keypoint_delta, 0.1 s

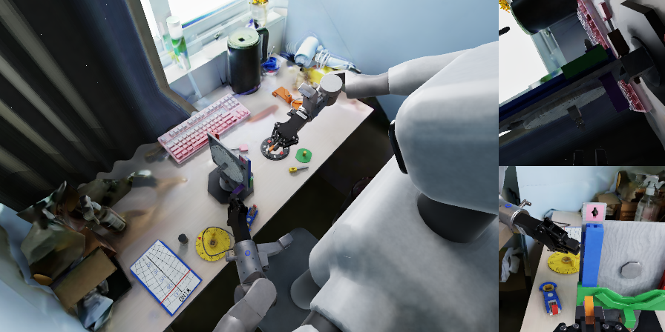R 76 624 448, -68 24 -69, -72 -4 70, 7. L -46 672 299, -25 9 96, -40 90 -19, 11. Camera 798, 0 85 52, 100 0 0

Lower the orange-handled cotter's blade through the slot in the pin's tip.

R456548468496505505507506494 L500500500500500500500500500
